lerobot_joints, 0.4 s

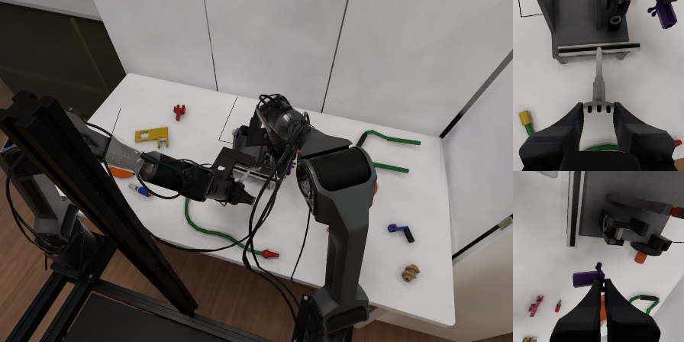R joints 35 110 -80 -19 58 -52, 359 -131 121, 23 -16 -96, 97 13 21, 6. L joints -69 105 -61 43 41 -89, 230 -16 107, 48 -13 -87, -19 -98 4, 35. Camera -159 -195 799, 55 16 -82, 29 -96 0
{"right_j1.pos": 34.7, "right_j2.pos": 110.4, "right_j3.pos": -79.6, "right_j4.pos": -19.3, "right_j5.pos": 58.0, "right_j6.pos": -51.8, "right_grip.pos": 6, "left_j1.pos": -68.6, "left_j2.pos": 104.7, "left_j3.pos": -60.8, "left_j4.pos": 43.1, "left_j5.pos": 40.7, "left_j6.pos": -89.3, "left_grip.pos": 35}

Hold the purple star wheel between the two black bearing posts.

{"right_j1.pos": 28.8, "right_j2.pos": 113.5, "right_j3.pos": -81.8, "right_j4.pos": -7.2, "right_j5.pos": 51.2, "right_j6.pos": -57.8, "right_grip.pos": 0, "left_j1.pos": -72.0, "left_j2.pos": 118.0, "left_j3.pos": -69.0, "left_j4.pos": 61.8, "left_j5.pos": 46.3, "left_j6.pos": -111.5, "left_grip.pos": 0}
